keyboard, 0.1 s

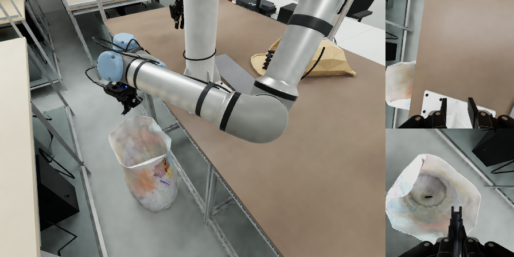R -299 584 634, -26 96 3, -91 -26 33, 12. L -74 397 1033, -22 97 -14, 72 25 64, 33. Camera 634, -1 75 66, 100 2 0

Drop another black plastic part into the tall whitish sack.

R> x12 L> x1
